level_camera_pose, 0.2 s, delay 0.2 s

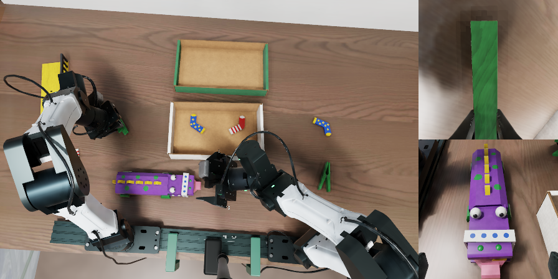R -11 824 152, -86 52 4, 6 3 100, 90. L -267 878 330, 32 94 15, 79 -35 51, 15. Camera 925, 1 95 31, 100 -1 0
R497706288414552504506503600090 L433719332532594515579465551015

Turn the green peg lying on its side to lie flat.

R497706288414552504506502600091 L437718333561572534562430537000
